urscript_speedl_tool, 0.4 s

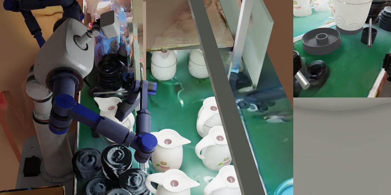R -113 1570 1409, -24 95 18, 58 -1 81, 45. L -363 1648 1693, 69 31 -66, -69 0 -72, 81. Camera 1774, 0 71 70, 100 0 0

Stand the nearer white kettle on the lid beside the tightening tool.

speedl(in_tool([-0.031, -0.002, 0.008, 0.00, 0.12, 0.01]), a=5) # right
rq_move(255) # right
speedl(in_tool([0.000, 0.000, 0.000, 0.00, 0.00, 0.00]), a=5) # left
rq_move(1) # left
